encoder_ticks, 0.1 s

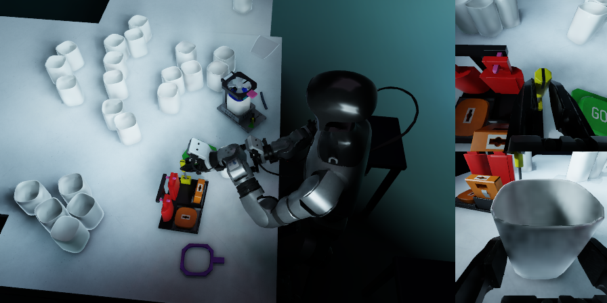R joints -8 -28 44 -10 25 2 -18, 276 -31 39, 84 46 -30, 48 -88 0, 72. L joints -43 12 -24 -2 -53 41 69, 396 73 105, 85 19 -49, 22 -98 0, 16. Camera 58 608 1090, 20 -53 -83, -94 -35 0
1954,1724,2550,1937,2331,2072,1846,72,1560,2189,1780,2030,1442,2517,2833,16

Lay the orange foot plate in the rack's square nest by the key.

1954,1724,2550,1937,2331,2072,1846,59,1563,2189,1773,2036,1449,2514,2831,0
